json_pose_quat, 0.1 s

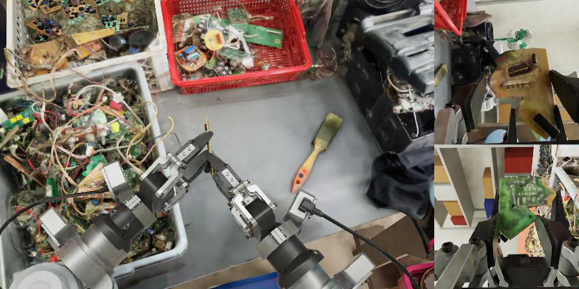R 557 4 245, 89 46 0, 0 -1 -100, 37. L 592 5 233, 57 -82 0, 0 0 100, 61. Camera 336 35 825, 40 -7 -92, -18 -98 0
{"right": {"position": [0.557, 0.004, 0.245], "rotation": [0.603, -0.607, 0.365, -0.367], "gripper": 0.037}, "left": {"position": [0.592, 0.005, 0.233], "rotation": [0.673, 0.675, 0.213, 0.212], "gripper": 0.061}}

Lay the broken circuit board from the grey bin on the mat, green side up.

{"right": {"position": [0.557, 0.003, 0.245], "rotation": [0.603, -0.607, 0.366, -0.367], "gripper": 0.021}, "left": {"gripper": 0.049}}
